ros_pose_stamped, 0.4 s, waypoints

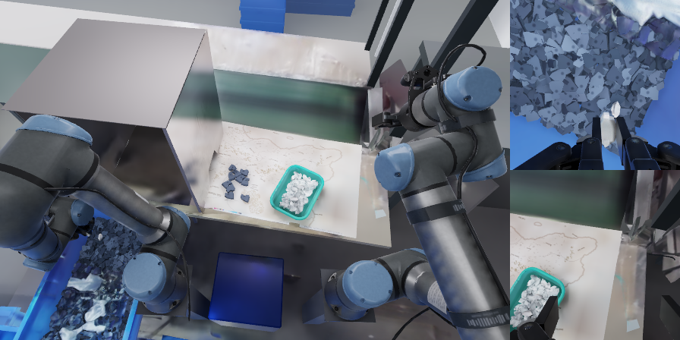R 375 -371 433, 48 -2 -88, -1 -100 1, 88. L 209 678 -46, 0 0 -100, -31 95 0, 15. Camera -147 -7 1035, 52 2 -85, 3 -100 0
right_pose: {position: {x: 0.3753, y: -0.3709, z: 0.4325}, orientation: {x: 0.969, y: -0.001, z: 0.247, w: 0.008}}
right_gripper: {position: 0.0875}
left_pose: {position: {x: 0.2088, y: 0.6780, z: -0.0457}, orientation: {x: 0.156, y: -0.988, z: 0.001, w: 0.002}}
left_gripper: {position: 0.0152}

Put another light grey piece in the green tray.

right_gripper: {position: 0.0876}
left_pose: {position: {x: 0.2212, y: 0.5808, z: 0.0853}, orientation: {x: 0.129, y: -0.992, z: 0.002, w: 0.002}}
left_gripper: {position: 0.0000}
